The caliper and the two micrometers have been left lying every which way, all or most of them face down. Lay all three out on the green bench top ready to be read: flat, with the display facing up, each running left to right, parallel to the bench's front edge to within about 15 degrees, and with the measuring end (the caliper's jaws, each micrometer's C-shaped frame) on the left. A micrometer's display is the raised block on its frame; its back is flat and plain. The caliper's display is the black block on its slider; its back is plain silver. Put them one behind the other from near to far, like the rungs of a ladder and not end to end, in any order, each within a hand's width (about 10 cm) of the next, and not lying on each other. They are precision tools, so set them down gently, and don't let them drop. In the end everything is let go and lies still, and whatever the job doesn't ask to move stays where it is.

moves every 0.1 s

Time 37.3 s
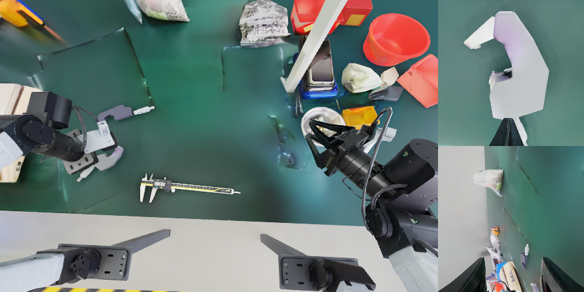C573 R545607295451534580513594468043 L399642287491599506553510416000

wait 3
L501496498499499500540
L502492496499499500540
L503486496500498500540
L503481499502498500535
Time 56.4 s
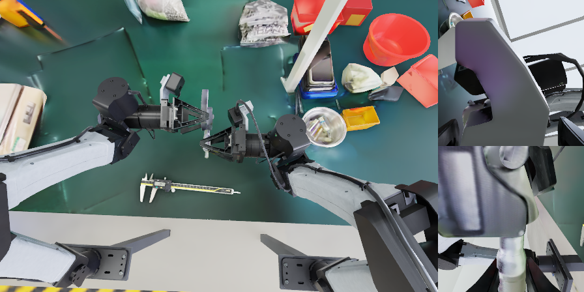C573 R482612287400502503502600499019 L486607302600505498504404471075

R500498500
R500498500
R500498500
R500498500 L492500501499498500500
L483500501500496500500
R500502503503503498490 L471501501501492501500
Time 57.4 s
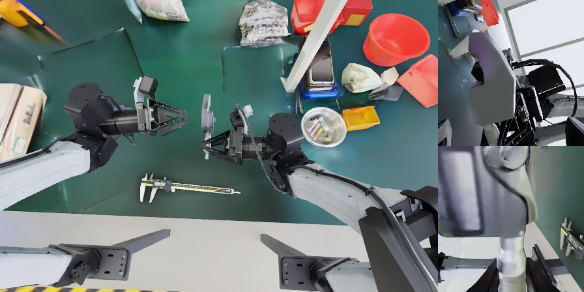C573 R482619288401514510514599499019 L471608304599509514513405471086

R499500516529510484490 L463510512515482512500
R498498519530507482490 L466513514516483515500
R497495521530505481490 L467513515518484518500
R497491522531502481490 L469513515518487521500
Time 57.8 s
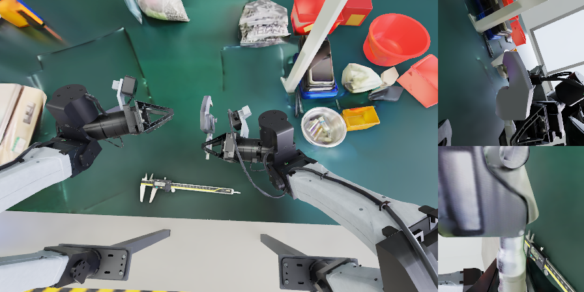C573 R482626290407533518536593513019 L461612308592522532532411467086

R497490521530500480490 L469513515518488522500
R498491520528497480490 L469510517519491524500
R498491520527495479490 L469506519519493525500
R497490520526493479490 L469501521519495526500
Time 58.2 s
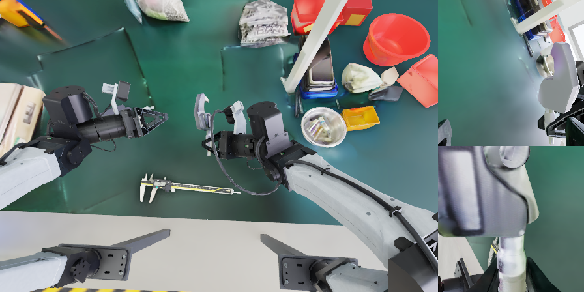C573 R483629293417551522555578529019 L453620311582541541555424465086

R496492519525491479490 L470497523520497526500
R497496518522489479490 L470496522518500527500
R497501517520489479490 L470498522516502528500
R498506517517488478490 L470500522515504528500
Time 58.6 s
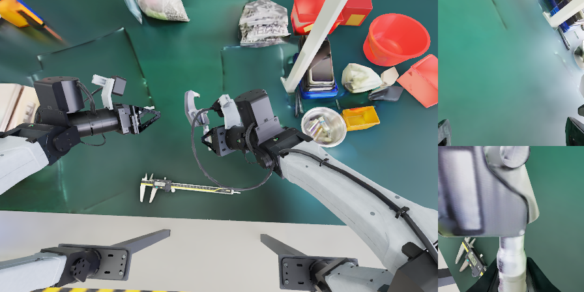C573 R482630297427565523566558547019 L444622315569556546572445458086

R498507515515487478490 L470504522513505528500
R498506516515485479490 L470510520509507528500
R497505516514484480490 L470513519507508528500
R497505515513483480490 L470511519506510527500
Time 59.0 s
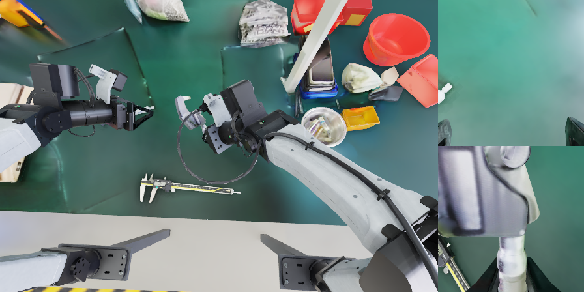C573 R483633300441578519569538562019 L437624319555571544581468450086

R497505514512482480490 L471511519505511526500
R497505513511481481490 L471510519504513526500
R498505513510481481490 L472511518502514525500
R498506512508481482490 L472511517501515524500
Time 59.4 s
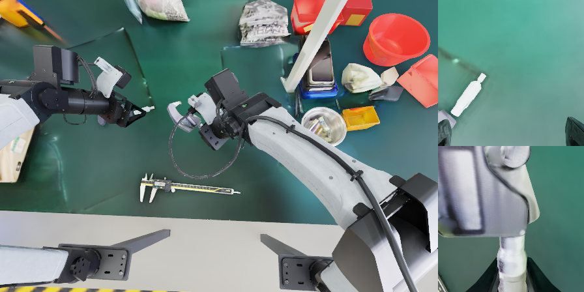C573 R483636302455588515562519576019 L430628323542583537579487440086

R498506511507480482490 L471511517500516523500
R498506511506480482490 L471512516499517523500
R498506511506479482490 L472511516498518522500
R498507511505479483490 L473512515497519521500
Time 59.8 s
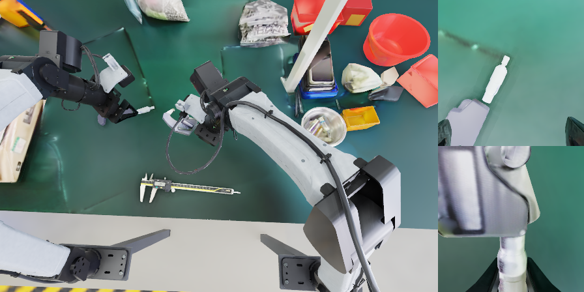C573 R483638304468594510550507587019 L423630326530591528571499429086

R499507510504478483490 L473512515496520519500
R500510509502478483490 L472512514495520518500
R500511509502478484490 L473512513494521517500
R499517508500479485490 L474512512494520516500
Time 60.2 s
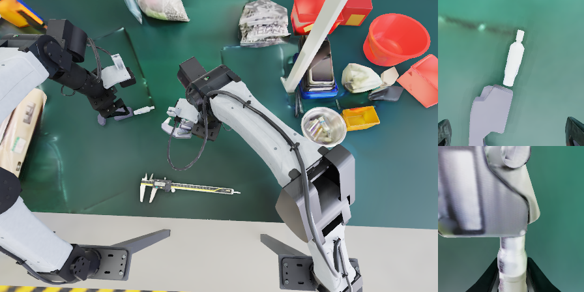C573 R482642307485599505527499596019 L416634330516598514553504415086

R500520506499482486490 L477511512494519514500
R500520505499485488490 L480510509495516511500
R501518502498490491490 L483508508496512508500
R501513501498493494490 L486507505496509506500
